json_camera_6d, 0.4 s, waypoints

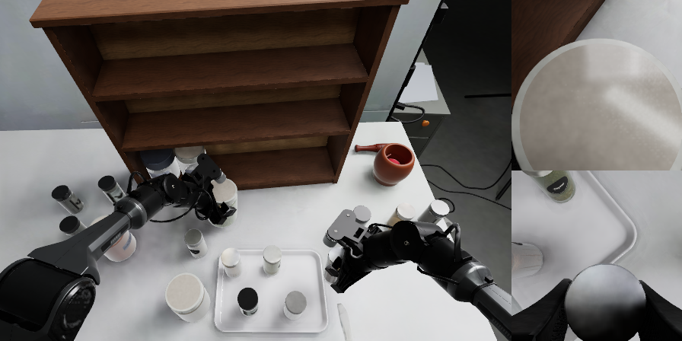R 176 196 655, -34 40 85, 65 -56 52, 42. L -88 74 778, 52 17 84, 61 62 -50, 80. Camera 778, -2 -58 -81
{"right": {"position": [0.176, 0.196, 0.655], "rotation": [-0.682, -0.728, 0.070, 0.650, -0.558, 0.516], "gripper": 0.042}, "left": {"position": [-0.088, 0.074, 0.778], "rotation": [0.601, -0.769, -0.219, 0.607, 0.617, -0.500], "gripper": 0.080}}

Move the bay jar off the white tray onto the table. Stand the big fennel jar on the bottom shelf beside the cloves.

{"right": {"position": [0.203, 0.167, 0.649], "rotation": [-0.396, -0.905, 0.156, 0.882, -0.327, 0.340], "gripper": 0.000}, "left": {"position": [-0.021, 0.068, 0.775], "rotation": [0.553, -0.809, -0.198, 0.673, 0.574, -0.467], "gripper": 0.038}}
